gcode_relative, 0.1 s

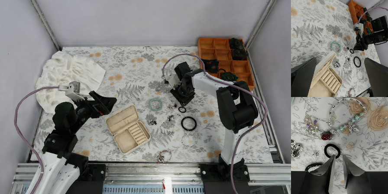R 333 -157 34, 15 17 -97, 71 -71 -1, 15. L 235 188 243, 87 -44 -20, -23 -73 64, 92. Camera -180 10 971, 51 2 -86, 1 -100 -2

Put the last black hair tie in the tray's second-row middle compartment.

T1 G91 G1 X0.0 Y-0.3 Z-1.7 A0.0 B0.0 C0.0 S15.9
